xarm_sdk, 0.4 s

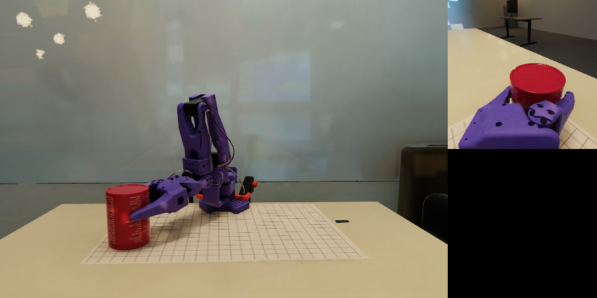R 197 -127 56, 84 -52 -16, -52 -85 0, 73. Camera 657 56 213, -99 -8 -12, -8 100 0
arm.set_servo_cartesian([196.5, -127.2, 56.0, 179.7, -80.5, -31.3])
arm.set_gripper_position(539)

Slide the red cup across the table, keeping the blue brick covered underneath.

arm.set_servo_cartesian([194.3, -127.3, 53.4, 179.6, -80.8, -33.1])
arm.set_gripper_position(236)
